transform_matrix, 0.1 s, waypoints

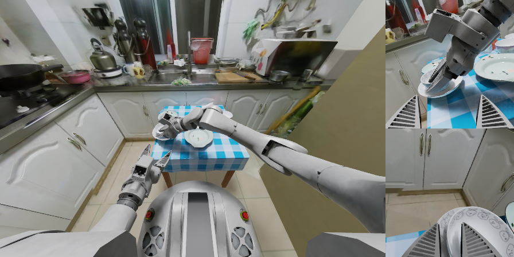R 518 235 54, 33 71 -62, 94 -23 24, 34. L 357 186 105, 95 -7 -29, -15 -95 -27, 95. Base. Head 0 42. Camera 41 25 535, 74 0 -67, 1 -100 0
right matrix: -0.030 0.942 0.335 0.518 0.664 -0.232 0.711 0.235 0.747 0.244 -0.618 0.054; gripper: 0.034
left matrix: 0.259 -0.152 0.954 0.357 -0.306 -0.949 -0.068 0.186 0.916 -0.275 -0.292 0.105; gripper: 0.095
base: 0.000 0.000 0.000
head: 0.000 0.739

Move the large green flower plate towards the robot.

right matrix: -0.033 0.940 0.340 0.518 0.672 -0.231 0.704 0.234 0.740 0.251 -0.624 0.056; gripper: 0.036
left matrix: 0.237 -0.178 0.955 0.358 -0.367 -0.926 -0.082 0.177 0.899 -0.331 -0.285 0.103; gripper: 0.090
